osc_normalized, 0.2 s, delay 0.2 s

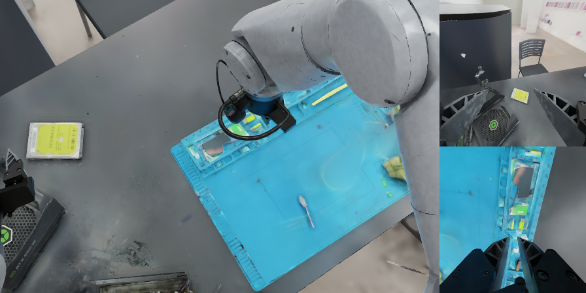R 416 -227 43, 1 -7 -100, 99 16 0, 13. L 458 193 274, 80 -13 -58, -15 -99 2, 83. Camera 137 16 958, 27 -15 -95, -49 -87 0

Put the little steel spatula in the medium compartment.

[-0.139, -0.050, -0.032, -0.068, 0.007, 0.310, 0.70, 0.000, 0.000, 0.000, 0.000, 0.000, 0.000, -0.98]
